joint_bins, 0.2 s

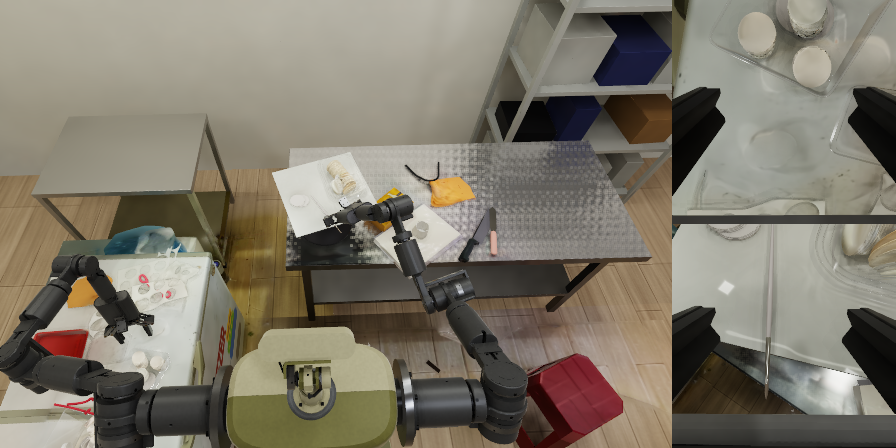R joints -35 95 72 -63 21 76 -10, 690 -72 276, 56 34 -76, 53 -85 0, 77. L joints -124 -26 138 -78 103 -90 -22, 310 602 128, -27 -8 -96, -26 96 0, 76. Camera -172 -39 1461, 57 -2 -82, -3 -100 0

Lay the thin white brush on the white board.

113 106 125 81 143 153 135 255 128 128 128 128 128 128 128 255
